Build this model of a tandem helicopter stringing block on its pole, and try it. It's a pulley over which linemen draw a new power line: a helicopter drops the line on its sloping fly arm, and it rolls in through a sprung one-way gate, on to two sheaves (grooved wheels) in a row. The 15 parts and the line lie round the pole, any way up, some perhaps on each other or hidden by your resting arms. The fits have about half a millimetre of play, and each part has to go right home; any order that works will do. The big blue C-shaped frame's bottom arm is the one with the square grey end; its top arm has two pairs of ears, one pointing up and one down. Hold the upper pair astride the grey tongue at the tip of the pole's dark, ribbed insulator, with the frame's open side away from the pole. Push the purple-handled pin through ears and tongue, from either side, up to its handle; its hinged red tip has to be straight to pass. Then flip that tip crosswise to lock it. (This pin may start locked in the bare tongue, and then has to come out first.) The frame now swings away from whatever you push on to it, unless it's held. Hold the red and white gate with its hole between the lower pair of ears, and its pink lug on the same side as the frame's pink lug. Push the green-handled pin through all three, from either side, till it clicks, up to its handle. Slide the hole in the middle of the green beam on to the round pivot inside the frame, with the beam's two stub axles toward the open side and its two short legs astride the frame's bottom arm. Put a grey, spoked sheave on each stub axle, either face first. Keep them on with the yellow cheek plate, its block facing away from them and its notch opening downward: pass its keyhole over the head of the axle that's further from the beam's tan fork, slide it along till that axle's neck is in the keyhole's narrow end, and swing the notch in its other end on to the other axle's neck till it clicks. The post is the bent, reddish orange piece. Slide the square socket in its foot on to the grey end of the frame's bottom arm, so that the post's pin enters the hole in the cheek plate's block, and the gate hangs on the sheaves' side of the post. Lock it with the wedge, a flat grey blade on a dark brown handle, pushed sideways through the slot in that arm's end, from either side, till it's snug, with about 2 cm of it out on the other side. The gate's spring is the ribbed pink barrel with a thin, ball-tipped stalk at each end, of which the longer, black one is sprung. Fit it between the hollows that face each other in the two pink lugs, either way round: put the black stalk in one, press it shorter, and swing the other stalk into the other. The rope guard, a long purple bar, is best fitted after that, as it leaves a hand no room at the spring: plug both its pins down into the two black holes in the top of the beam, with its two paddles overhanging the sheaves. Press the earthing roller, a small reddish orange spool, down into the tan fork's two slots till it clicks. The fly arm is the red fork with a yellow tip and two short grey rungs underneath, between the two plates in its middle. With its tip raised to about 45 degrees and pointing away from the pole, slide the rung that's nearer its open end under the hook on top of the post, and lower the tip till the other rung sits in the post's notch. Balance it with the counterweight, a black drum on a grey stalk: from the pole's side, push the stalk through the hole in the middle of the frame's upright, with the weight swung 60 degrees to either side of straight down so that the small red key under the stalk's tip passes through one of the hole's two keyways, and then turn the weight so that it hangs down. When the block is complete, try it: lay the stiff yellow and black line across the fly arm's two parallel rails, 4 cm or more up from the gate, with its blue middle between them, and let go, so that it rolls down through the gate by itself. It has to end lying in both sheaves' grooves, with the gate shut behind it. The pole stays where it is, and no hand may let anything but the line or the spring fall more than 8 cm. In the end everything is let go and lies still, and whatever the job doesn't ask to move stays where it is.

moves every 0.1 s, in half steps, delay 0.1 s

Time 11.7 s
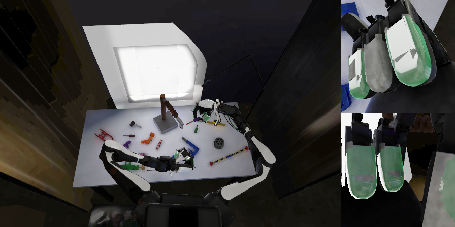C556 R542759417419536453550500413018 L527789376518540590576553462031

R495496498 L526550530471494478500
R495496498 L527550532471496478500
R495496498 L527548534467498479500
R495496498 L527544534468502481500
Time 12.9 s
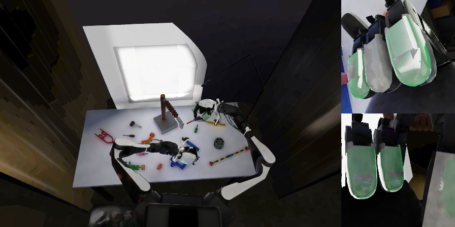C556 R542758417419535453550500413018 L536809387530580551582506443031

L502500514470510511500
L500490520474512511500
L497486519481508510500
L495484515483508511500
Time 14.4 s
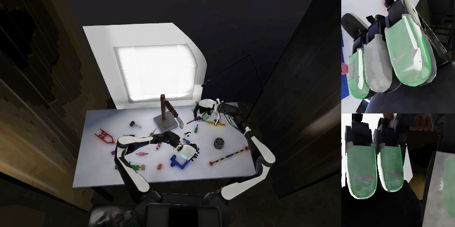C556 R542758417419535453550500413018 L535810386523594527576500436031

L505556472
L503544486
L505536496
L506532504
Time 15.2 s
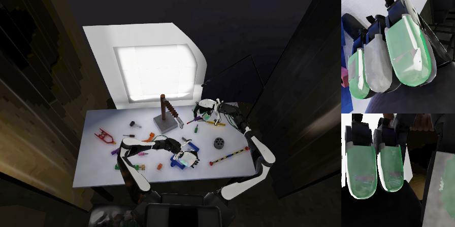C556 R542758417419535453550500413018 L537822381523594527576499435027

L497502499500500500484
L499502498500500500487
L499502498500500500494
L499502498500500500494
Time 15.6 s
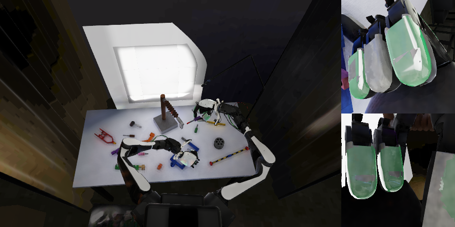C556 R542758417419535453550500413018 L537822381523593527576499435016

L499502498500500500494
L499502498500500500487
hold
hold
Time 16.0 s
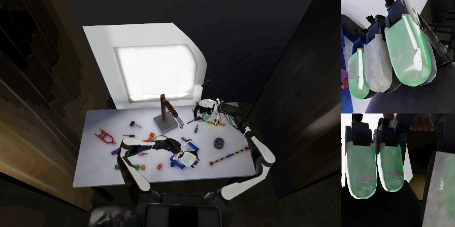C556 R542758417419535453550500413018 L537822381524593527576499435016

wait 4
L498484501
L498468501
L501456502
L503448507
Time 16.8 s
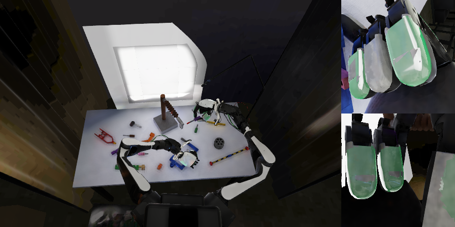C556 R542758417419535453550500413018 L536821380522594526576500435016

L505462507
L502480506
L502490506
L502492506
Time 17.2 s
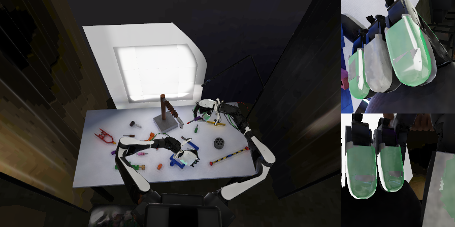C556 R542758417419535453550500413018 L536816380522594526576500435016

L502492506
L502492506
L502492506
L502494504
hold
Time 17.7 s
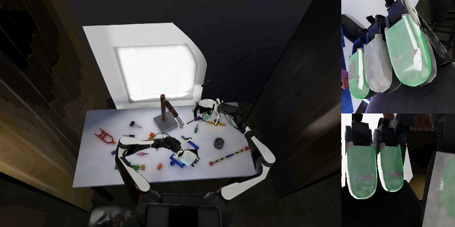C556 R542758417419535453550500413018 L536815381523594527576500435016

hold
hold
R511514476500494496490 L496486500503502501490
R523528451499486492490 L491474499
R528534438496484491490 L489466500503504501490
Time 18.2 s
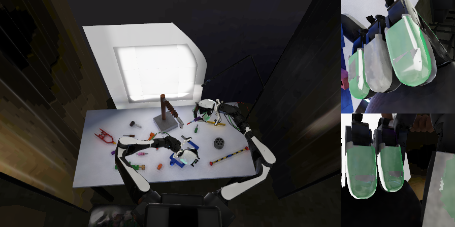C556 R542759415421536451553500415018 L536814381522594527576501435016

R534536436495486489490 L471476499512508503490
R535536433495486489490 L452486500522514506490
R533532438495486489490 L446494501520514507490
R523518462496492495490 L441496499523516508490
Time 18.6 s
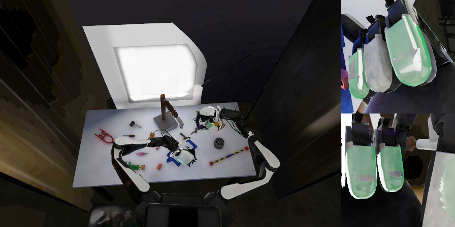C556 R547765404430541442562495422018 L530809381522591535571509430016

R513506486 L437494494527522508490
R506502498 L437494485526526511490
L439496480524526511490
L448494479524528510490
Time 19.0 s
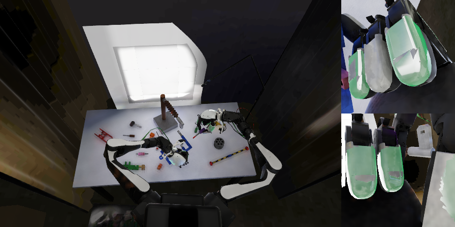C556 R549767401432541439564492423018 L519808380524584548558527423016

L452494474524528510490
L458496472523528512490
L462496471523530512490
L468496470522532510490
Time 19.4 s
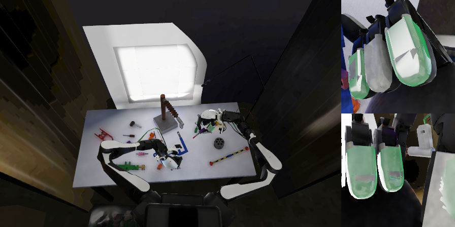C556 R549767401432541439564492423018 L511807376529577557538545419016

L470498469519532509490
L474500470519532509490
L477500471520532511490
L481500471520532511490
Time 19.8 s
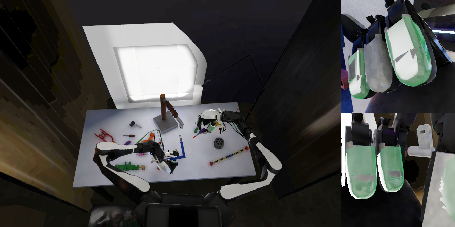C556 R549767401432541439564492423018 L505807370537570560516559421016

L485500469517532510490
L488500471517532510490
L489500474519534509490
L492500475519534509490
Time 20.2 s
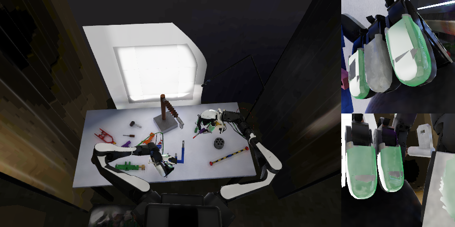C556 R549767401432541439564492423018 L502807366546565560494570429016

L493502479519532509490
L498502479519534509490
L501502482519534509490
L504500483519534509490
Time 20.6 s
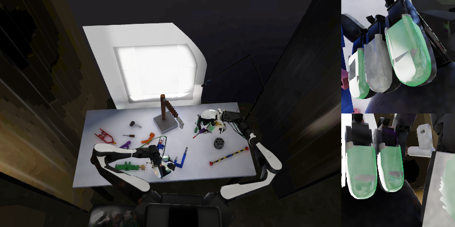C556 R549767400432541439564492423018 L501807363556560558474579444016

L505500487520534507490
L508500488520534507490
L508500492521532509490
L510500492521532509490
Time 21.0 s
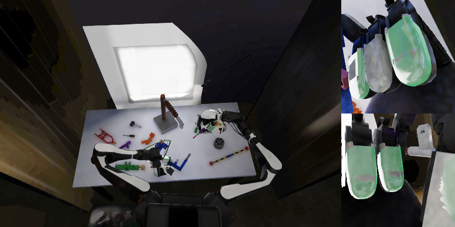C556 R549767400432541439564492423018 L501806362565555553458584465016

L512498493522534506490
L516498497522532506490
L518498501524530505490
L521496504524530505490
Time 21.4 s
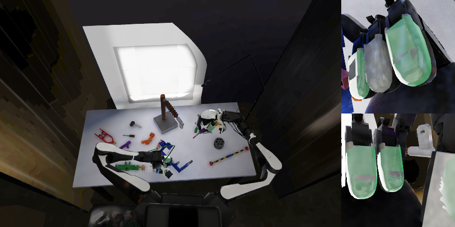C556 R549767400432541439564492423018 L503806363573550547448585490016

L524496505524530505490
L525494513526530506490
L527494517528528505490
L529494522530526505490
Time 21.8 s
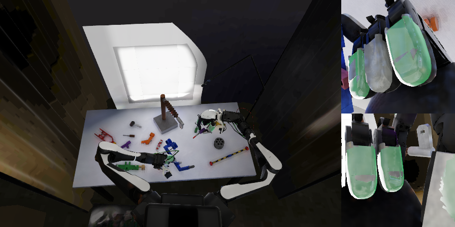C556 R549767400432541439564492423018 L506804367579545541445582517016

L530492524528526505490
L531492528528526505490
L531490532530524505490
L529490542533520506490
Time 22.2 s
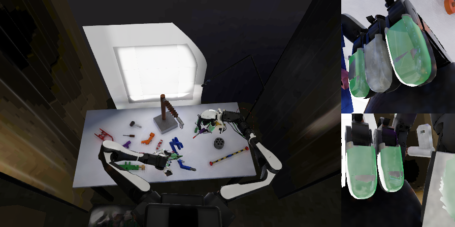C556 R549767400432541439564492423018 L512802372585540535448573544016

L528490545533518506490
L526490552534518508490
L524490557536516509490
L517492562534512509490
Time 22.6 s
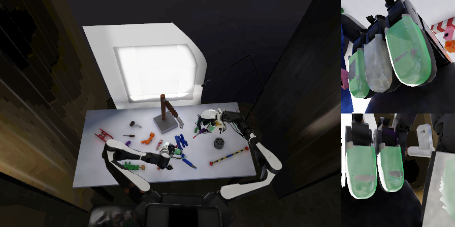C556 R549767400432541439564492423018 L517798382588535533452557567016

L513496555528508510490
L506498545521506509490
L502500536516504508490
L501500532514502507490
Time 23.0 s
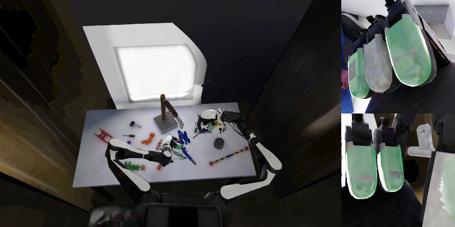C556 R549767400432541439564492423018 L519797392587534534453540579016

L500500526511500506490
L500500522508500503490
L501502517508502503490
L500502515508502503490
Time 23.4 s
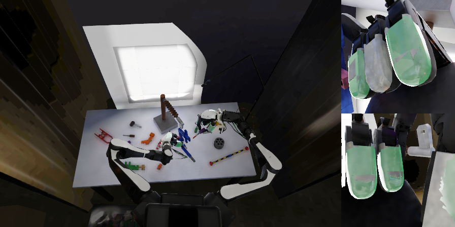C556 R549767400432541439564492423018 L518796397586535537452532582016

L500502515506502504490
L501502513506502504490
L501500513
L502502506
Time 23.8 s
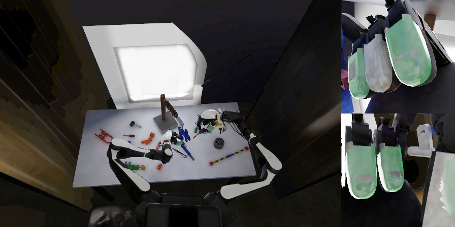C556 R549767400432541439564492423018 L518796400586535538452528583016

L501504502
hold
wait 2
L499492507502502499490
L491484515
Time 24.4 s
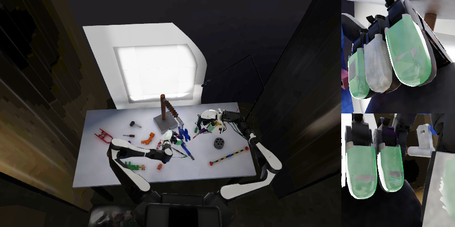C556 R549767400432541439564492423018 L518796401586535537453527584016

L492488512
L489490511
L495496504
hold
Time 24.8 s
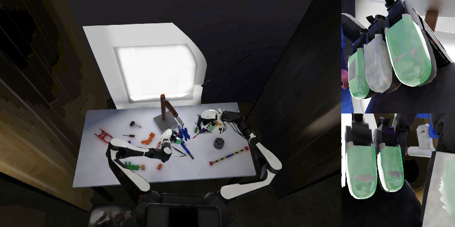C556 R549767400432541439564492423018 L518795402586535537453527584016

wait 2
L495500504502500499490
L490502508504498498490
L492504506
L493504503
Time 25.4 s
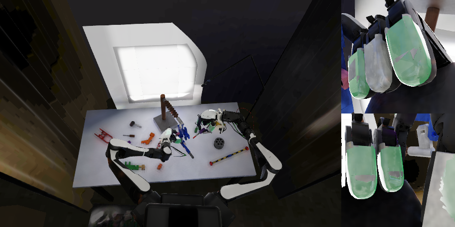C556 R549767400432541439564492423018 L517794403587533538453526585016

hold
hold
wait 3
L500500500498500501490
L498500505
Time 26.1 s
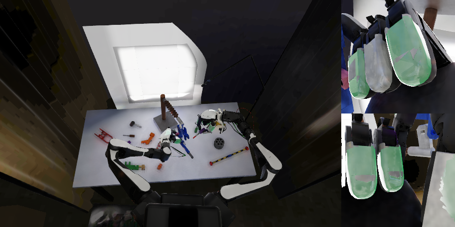C556 R549767400432541439564492423018 L517795403586533538453526584016

L493500509
L493498514
L491498515
L494498511
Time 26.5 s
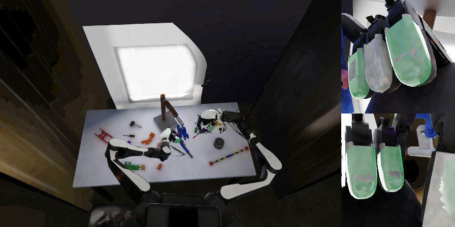C556 R549767400432541439564492423018 L516795404586534537453527584016

L500498504
hold
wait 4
L498498505
L494498511
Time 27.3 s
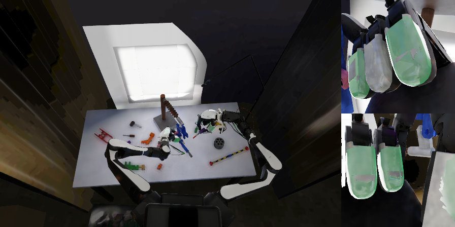C556 R549767400432541439564492423018 L515795405586534538453527584016

L491498515
L489498515
L490500513
L490500513
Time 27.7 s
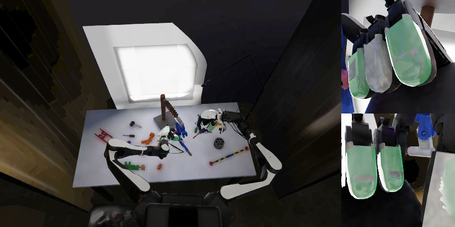C556 R549767400432541439564492423018 L514795407586534537453527584016

L492500508
L495500504
hold
hold
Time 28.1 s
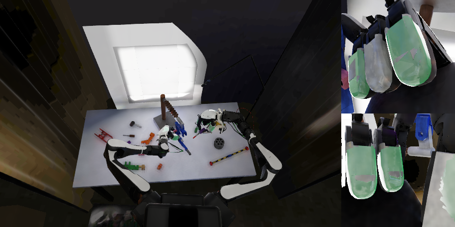C556 R549767400432541439564492423018 L513794409586534537453526584016

R483488522502506504490
R470476541502512506490
R463472550505514507490
R470478537507508506490
R473480529504506505490
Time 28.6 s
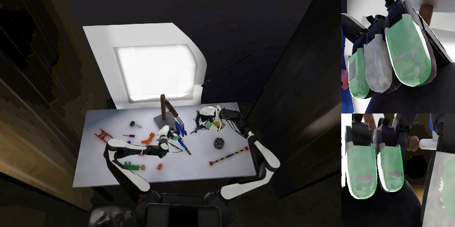C556 R545764406426539445558495419018 L513794409586534537453526584016

R479482526504506505490
R479482528504506505490
R483484522504504505490
R486488519503504503490
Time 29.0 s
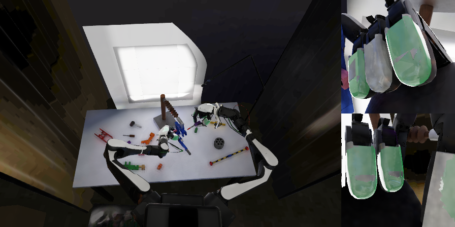C556 R542761411423538449555498416018 L513795409586534537453526584016

R487490516
R489490515502502504490
R488490514503502503490
R491490515503504503490
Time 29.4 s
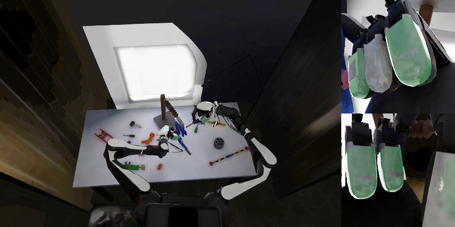C556 R540760413421537450553500415018 L513795409586534537453526584016

R492492512
R494494507
R497498503
hold
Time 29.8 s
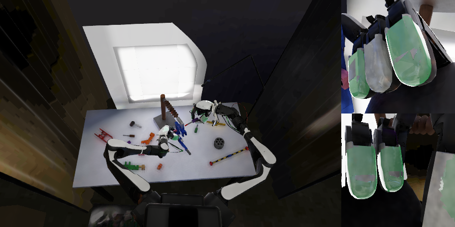C556 R538759415420536452552501415018 L513794409586534537453526584016

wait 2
R496498500500504500490
R491496495500508500490
R491494493501506502490
R493494494
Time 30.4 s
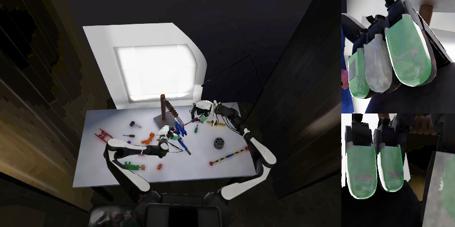C556 R537758415419537454549501413018 L513794409586534538453526584016

hold
hold
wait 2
R502502499500502500490
R501506497
